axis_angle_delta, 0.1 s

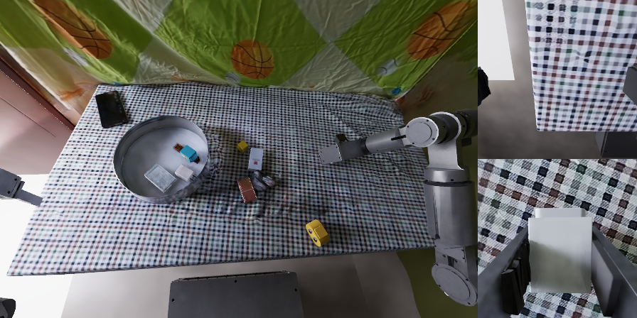R 557 -311 30, 34 7 -94, 21 -98 0, 31. L 412 535 104, -2 1 -100, 1 -100 -1, 96. Camera 265 51 580, 46 -9 -88, -6 -100 7

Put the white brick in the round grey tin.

right position: 0.1 0.0 0.8; rotation: -0.21 -0.98 0.00 0.1; gripper: 2.8
